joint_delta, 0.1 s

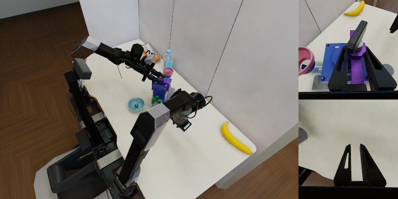R joints 5 116 -106 75 12 -4, 331 -255 105, 11 21 -97, 21 -96 -19, 18. L joints -39 114 -86 -6 -17 5, 378 -42 206, 52 -78 -35, -83 -55 0, 28. Camera -15 -563 831, 34 54 -77, 85 -53 0

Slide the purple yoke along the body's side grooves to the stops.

R500500500500500500501 L514506491504489505472
